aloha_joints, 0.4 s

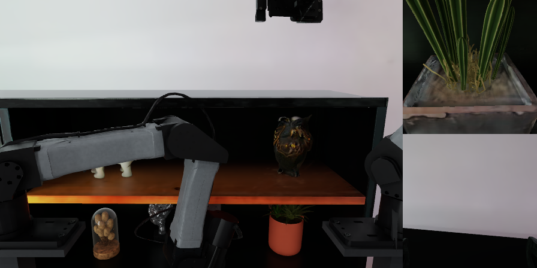R joints 38 58 66 -23 30 8, 310 -176 611, 97 12 -22, 12 -99 -1, 98. L joints -67 175 72 82 -72 -16, 305 1 73, 99 10 -11, 9 -99 -7, 76. Camera -415 5 494, 98 0 -22, 0 -100 0
[-1.165, 3.058, 1.255, 1.432, -1.248, -0.286, 0.77, 0.664, 1.009, 1.150, -0.395, 0.523, 0.140, 1.00]

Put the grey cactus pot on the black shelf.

[-1.221, 3.137, 1.301, 1.478, -1.314, -0.330, 0.35, 0.664, 1.009, 1.150, -0.395, 0.523, 0.140, 1.00]
